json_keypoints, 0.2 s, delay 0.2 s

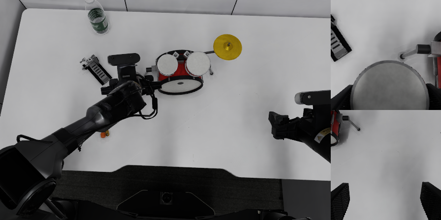R 268 -265 274, 57 11 -82, 16 -99 -2, 76. L 379 131 128, 49 10 -87, 19 -98 -1, 71. Camera 100 16 864, 27 2 -96, 6 -100 0
{"right": {"points": [199.9, -278.1, 372.3, 260.0, -217.8, 275.1, 275.4, -312.2, 273.2]}, "left": {"points": [320.6, 118.8, 232.0, 387.3, 86.4, 127.2, 370.3, 176.2, 128.5]}}

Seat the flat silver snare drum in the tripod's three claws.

{"right": {"points": [199.7, -278.1, 372.3, 260.0, -218.0, 275.2, 275.4, -312.1, 273.3]}, "left": {"points": [323.7, 119.5, 224.9, 386.6, 106.2, 120.4, 377.1, 156.1, 120.7]}}
